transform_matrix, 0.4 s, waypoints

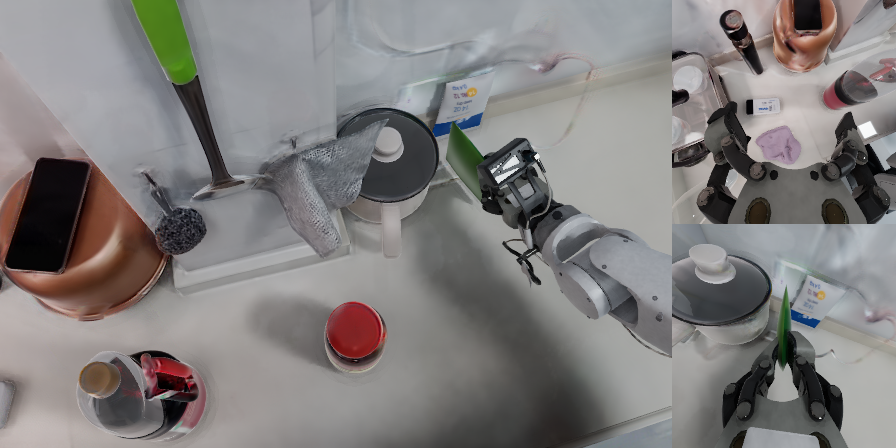R 560 -342 141, 91 21 -36, 29 -93 21, 9. L 355 446 303, 74 -30 -60, -38 -93 -1, 121. Camera 234 -10 866, 38 -11 -92, -28 -96 0
right matrix: 0.290 0.293 0.911 0.560 0.295 -0.933 0.206 -0.342 0.910 0.209 -0.357 0.141; gripper: 0.009
left matrix: 0.549 -0.379 0.745 0.355 -0.233 -0.925 -0.299 0.446 0.802 -0.009 -0.597 0.303; gripper: 0.121

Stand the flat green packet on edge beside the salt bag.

right matrix: 0.288 0.291 0.912 0.580 0.290 -0.935 0.206 -0.330 0.913 0.205 -0.354 0.138; gripper: 0.000
